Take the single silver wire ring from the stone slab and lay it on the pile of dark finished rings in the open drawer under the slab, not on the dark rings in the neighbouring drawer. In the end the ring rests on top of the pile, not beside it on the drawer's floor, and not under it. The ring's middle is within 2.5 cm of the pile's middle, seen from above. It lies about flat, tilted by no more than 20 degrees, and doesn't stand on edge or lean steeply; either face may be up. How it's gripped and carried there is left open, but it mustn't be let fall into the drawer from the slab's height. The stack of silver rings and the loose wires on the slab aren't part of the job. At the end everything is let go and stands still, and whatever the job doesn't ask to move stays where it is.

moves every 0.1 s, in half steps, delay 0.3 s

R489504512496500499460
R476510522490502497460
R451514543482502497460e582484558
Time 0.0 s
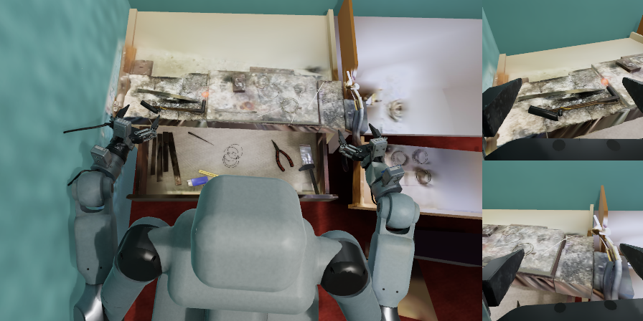C572 R596742358481527594598502519101e599749202 L434740371532523592595496468102e412752216

R432518559478502496460e654426584
R414528568472500494460
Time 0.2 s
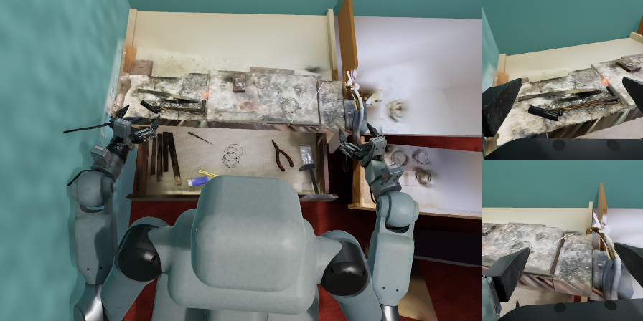C572 R596744359483530594598502517082e601749204 L434740371532523592595496468102e412752216

R408536571468500493472
R410534575467500491488e604424722
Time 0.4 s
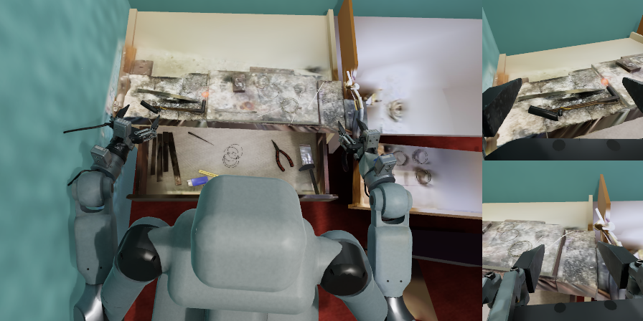C572 R590745366486538591599503514048e615743214 L434740371532523592595496468102e412752216

R417530578468500489500e556440731
R415536584467502491500e515450738
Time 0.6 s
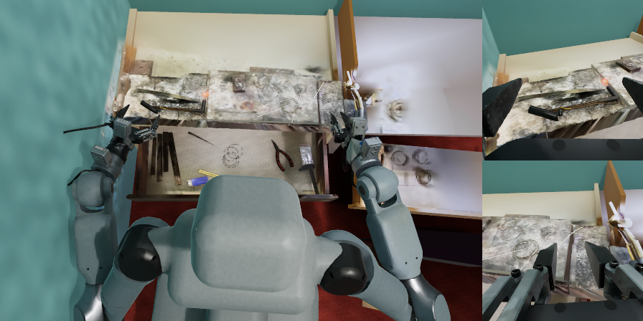C572 R580749373487549586599504513022e630734231 L434740371532523592595496468102e412752216

R414542593461504489500e484446750
R407544602460506487500e455446755
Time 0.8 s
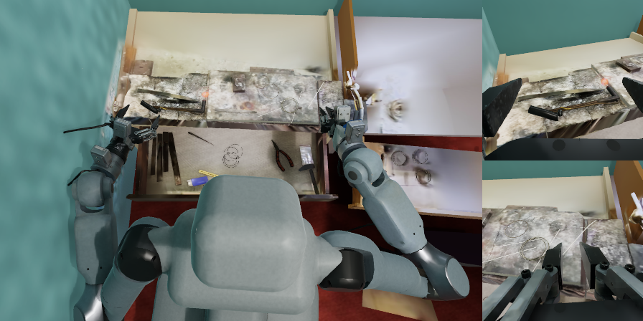C572 R574751377487555582599504512020e636730245 L434740371532523592595496468102e412752216

R403548607458506483500e427442750
R415540601463504483500e414442713
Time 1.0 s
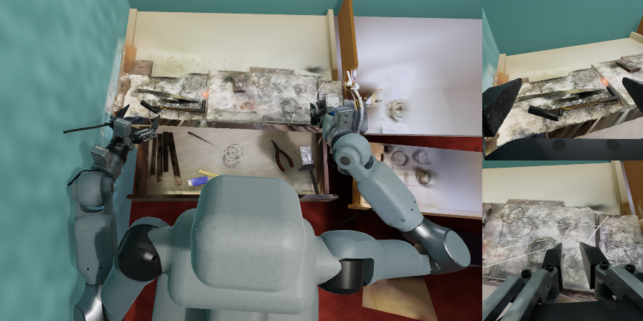C572 R567755383488563577599505511020e637727263 L434740371532523592595496468102e412752216

R438536586471504486500
R464532563480506493500
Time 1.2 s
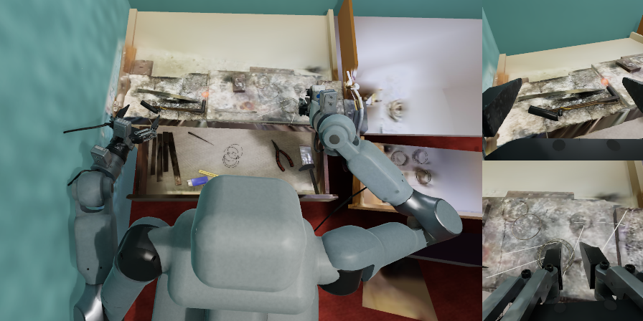C572 R555762392492576564600504508020e630723289 L434740371532523592595496468102e412752216

R471530546484504495500
R484524528488504496500e472458544
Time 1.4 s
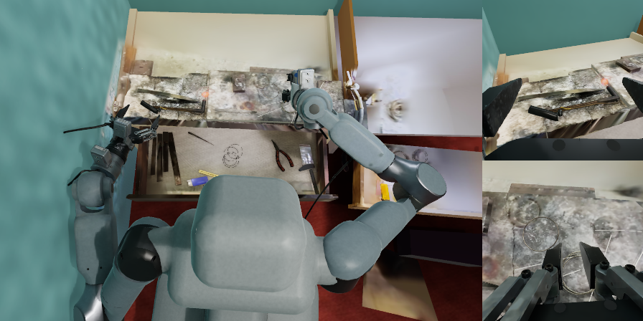C572 R547765401496583556600500507020e622719306 L434740371532523592595496468102e412752216

R495512521492502497500
R501506508
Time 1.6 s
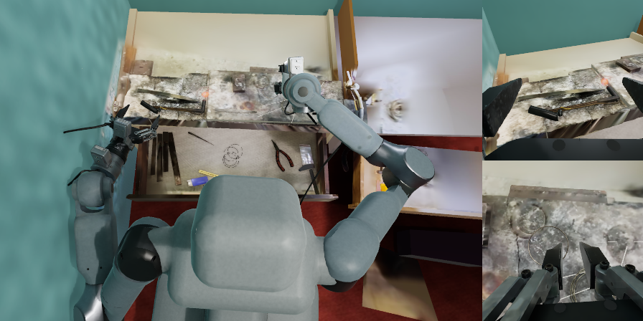C572 R543768405497586550600500506020e617716313 L434740371532523592595496468102e412752216

Re500488503
hold
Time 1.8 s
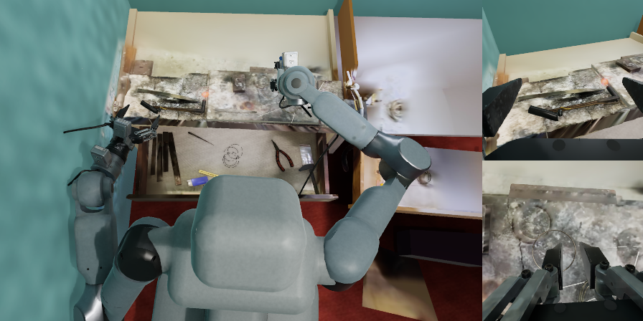C572 R542769407498587549600499506020e615714316 L434740371532523592595496468102e412752216

hold
hold
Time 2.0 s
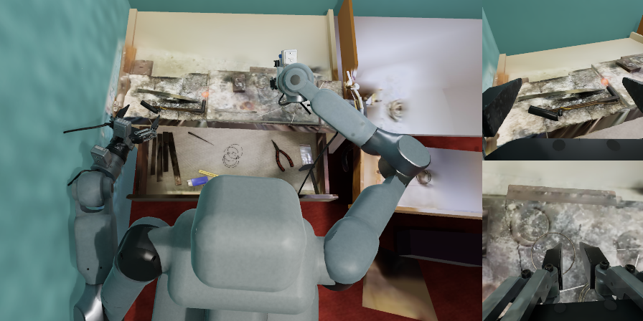C572 R542769407498588548600499506020e614712317 L434740371532523592595496468102e412752216

hold
hold
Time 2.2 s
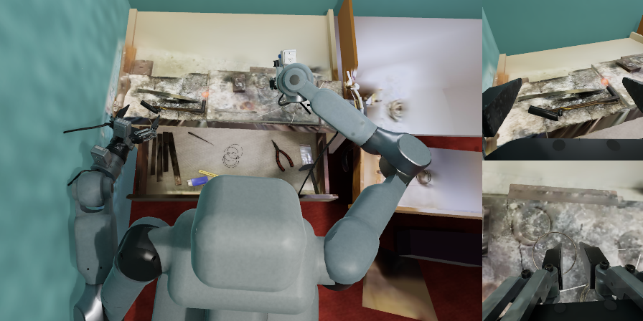C572 R542769408499588548600498506020e614712317 L434740371532523592595496468102e412752216

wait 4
R503506500
R504510498
R504510498e510472500
R504512498501502498500e512462501
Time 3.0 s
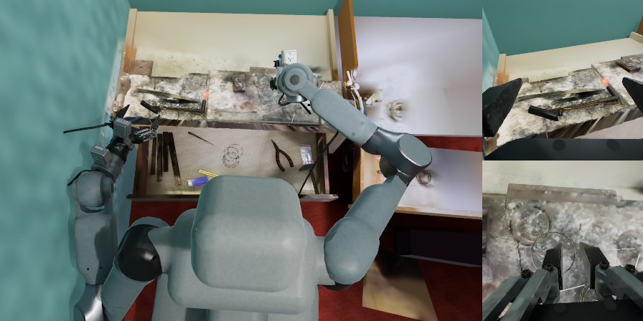C572 R542770407498588547600499506020e615712317 L434740371532523592595496468102e412752216

R508510499
R505510496
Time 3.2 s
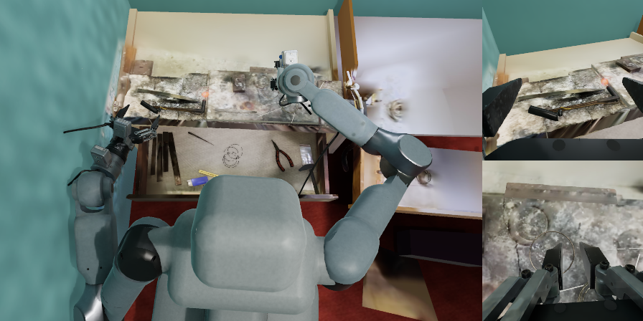C572 R543771407498588547600499505020e615710317 L434740371532523592595496468102e412752216

R504510495e508472499
R504512495e510464500
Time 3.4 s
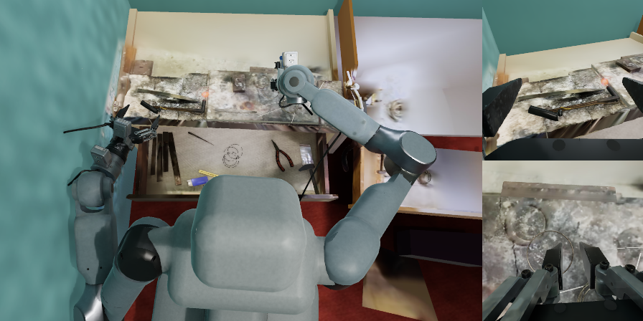C572 R543772407499588548600499504020e616708317 L434740371532523592595496468102e412752216

R505508496
R500510497
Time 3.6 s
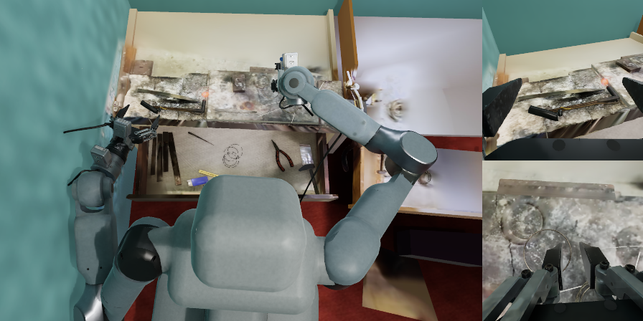C572 R544773407499588548600499504020e617705317 L434740371532523592595496468102e412752216

R497514498
R498512499e502472504
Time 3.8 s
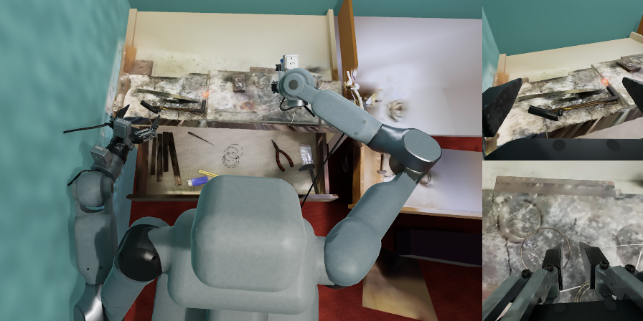C572 R545774407500588548600498504020e617703317 L434740371532523592595496468102e412752216

R498510499e502466504
R504506501
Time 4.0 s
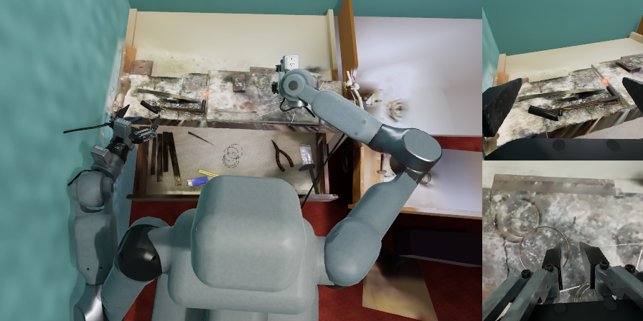C572 R545775407500588548600498504020e617702318 L434740371532523592595496468102e412752216

R500508500
R498510499
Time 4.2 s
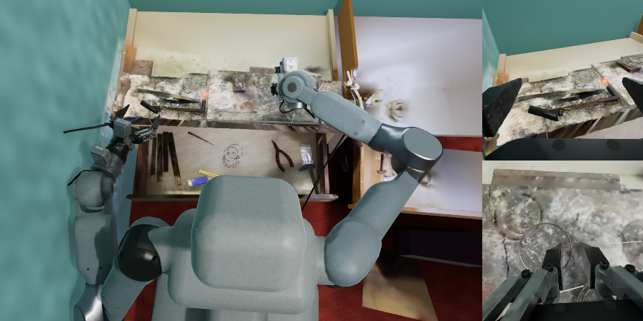C572 R544776406499588548600498504020e617700318 L434740371532523592595496468102e412752216

R500510500e499478504
R500500500
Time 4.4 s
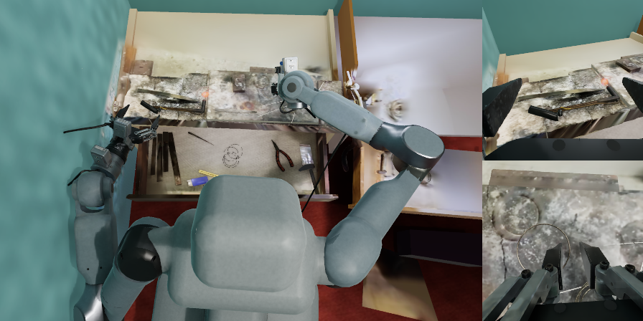C572 R544777407499588548600498504020e617699318 L434740371532523592595496468102e412752216

R500500500500500500500
hold
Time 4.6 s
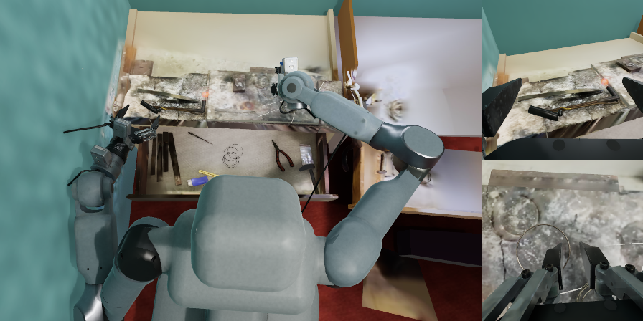C572 R544777407499587549600499504020e617698318 L434740371532523592595496468102e412752216

hold
R498504499
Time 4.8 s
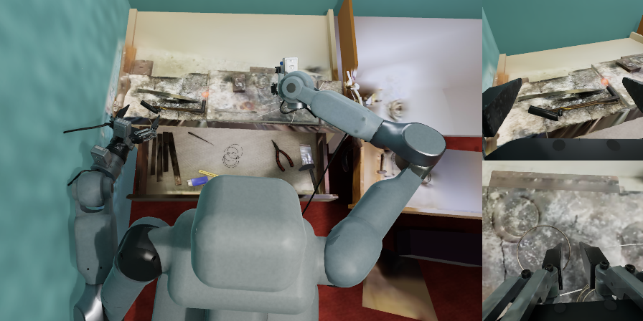C572 R544777407499588548600499504020e617696319 L434740371532523592595496468102e412752216

R498506499e500502500
R498506499500500500479
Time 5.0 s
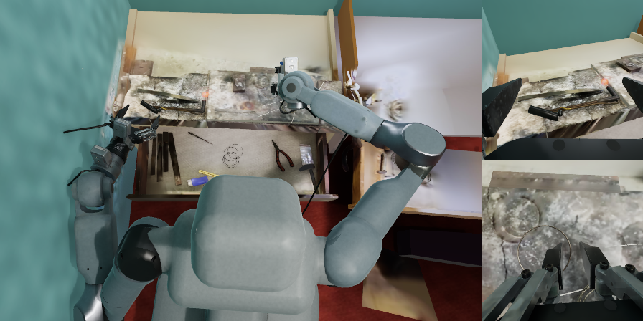C572 R544777407499587549600499504020e617696319 L434740371532523592595496468102e412752216

R500506497500500500480
R500504497498500499489
Re498488503
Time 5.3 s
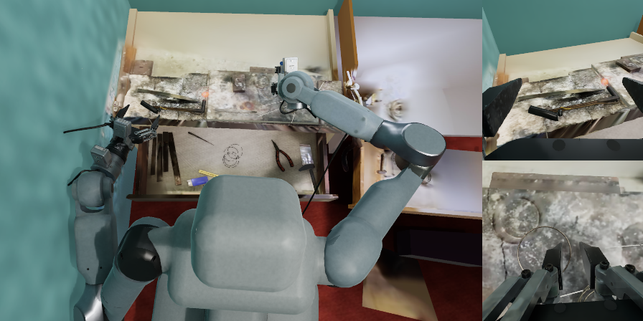C572 R544777407499587549600499504016e617696319 L434740371532523592595496468102e412752216

Re499488502
hold
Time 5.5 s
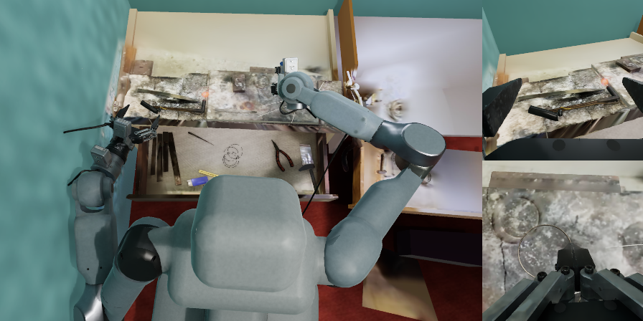C572 R544777407499587549600499504001e617696319 L434740371532523592595496468102e412752216

hold
hold
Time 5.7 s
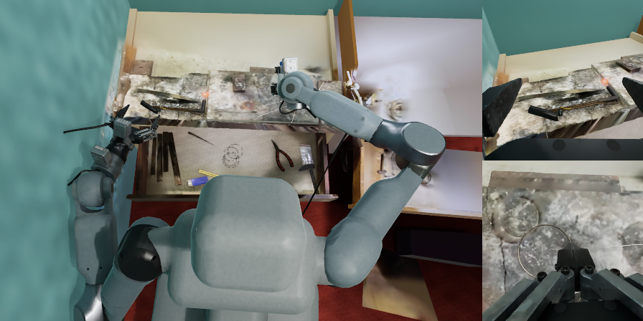C572 R544777407499587549600499504001e617696319 L434740371532523592595496468102e412752216

R500488497
R498476496
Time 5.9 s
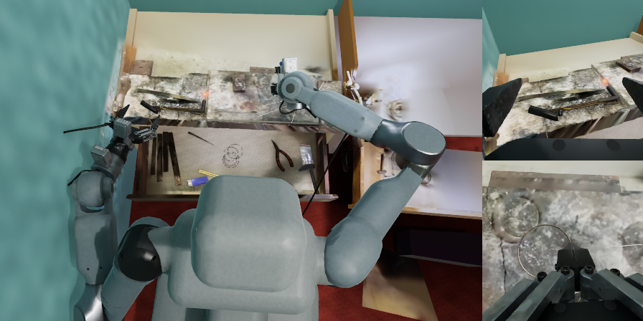C572 R544777407499587549600499504001e617695319 L434740371532523592595496468102e412752216

R486456485
R477442473
R455448447e503468500
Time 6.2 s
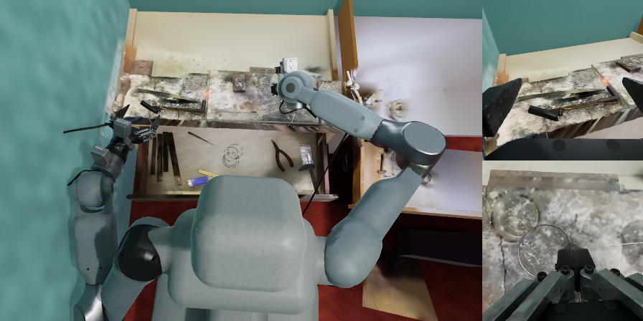C572 R544776406500588548600498504001e617694319 L434740371532523592595496468102e412752216

R440464423e499474502
R432484407
